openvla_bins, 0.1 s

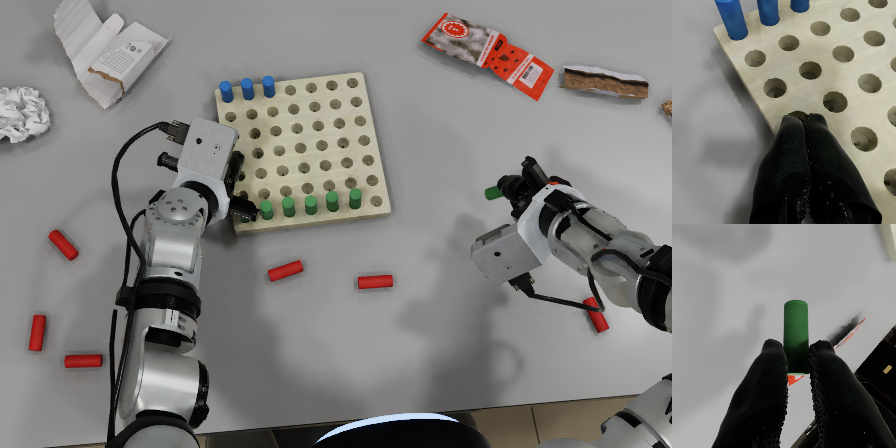R 192 -36 958, -29 -29 91, -59 -69 -41, 12. L -120 -77 1026, 28 -50 82, 93 34 -11, 0. Camera 963, 0 -34 -94

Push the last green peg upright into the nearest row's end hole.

118 128 127 131 136 116 0 128 128 128 128 128 128 0
